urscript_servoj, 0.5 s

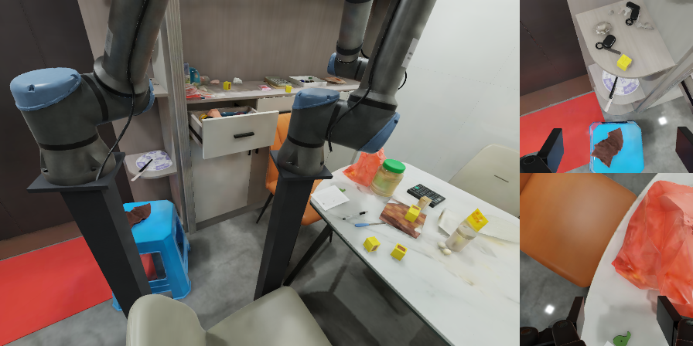R joints -130 -101 -134 -25 90 -2, 260 -700 261, 14 -11 -98, -63 -78 0, 60. L joints -45 -54 -110 -84 69 39, 378 368 672, 50 0 -86, 2 -100 1, 87. Camera -565 -3 620, 79 -24 -57, -22 -97 11
servoj([-2.2770, -1.7704, -2.3309, -0.4311, 1.5783, -0.0389]) # right
rq_move(80) # right
servoj([-0.7784, -0.9364, -1.9166, -1.4671, 1.2113, 0.6877]) # left
rq_move(1) # left

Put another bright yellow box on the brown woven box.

servoj([-2.0369, -1.8417, -2.1010, -0.5950, 1.5523, 0.0964]) # right
rq_move(81) # right
